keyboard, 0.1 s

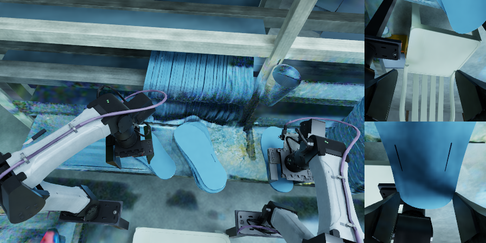R 356 732 201, 0 99 13, 100 0 -6, 78. L -138 677 239, 3 100 -1, 99 -2 17, 87. Camera 858, 2 87 50, 100 -3 0

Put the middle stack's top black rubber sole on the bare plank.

R> d8 f11 w3 e1 x40 L> d14 r3 s3 q1
